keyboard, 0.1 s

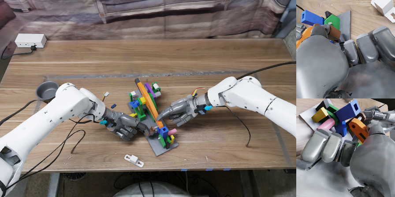R 40 778 441, -82 18 -54, 4 -93 -36, 26, tips -42 -143 235, -41 -182 236, -14 -141 137, 7 -140 130, 21 -146 122. L -4 810 399, 83 19 -52, -12 98 16, 25, tips -58 153 218, -59 188 219, -25 149 131, -6 151 126, 10 156 118. Camera 877, 0 82 57, 100 0 0

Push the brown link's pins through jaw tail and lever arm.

R> a1 w1 x26 L> d2 w1 x25
